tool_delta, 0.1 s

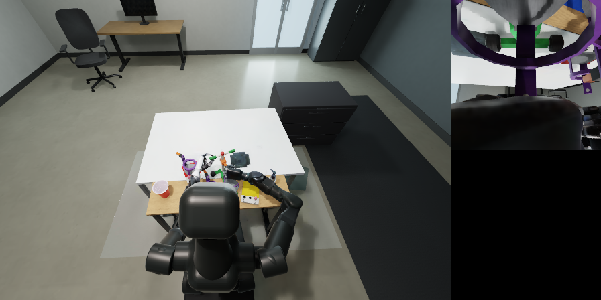R 9 982 637, -35 59 73, -91 -1 -42, 20, tips -54 94 165, -58 134 178, -50 91 113, -69 94 108, -86 95 101. L -81 918 676, 91 18 38, -26 -48 84, 20, tips -4 119 151, -4 164 160, 16 107 102, 27 112 103, 43 113 105. Camera 1141, 0 78 63, 100 0 0

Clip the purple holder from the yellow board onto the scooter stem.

R490500514501500500480t500500500i500500500 L500500500500500500480t500500500i500500500
